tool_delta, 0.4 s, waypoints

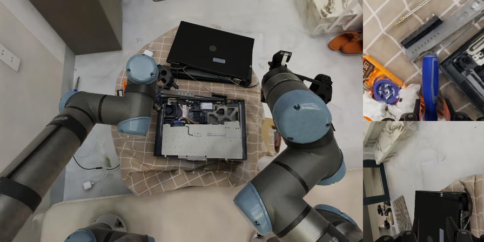R 241 499 319, 20 67 72, -17 74 -64, 38. L -156 695 310, -15 98 15, 69 21 -69, 33. Camera 728, -3 95 32, 100 4 0

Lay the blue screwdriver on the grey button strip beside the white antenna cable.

R500500500500500500501 L500500502501500499468
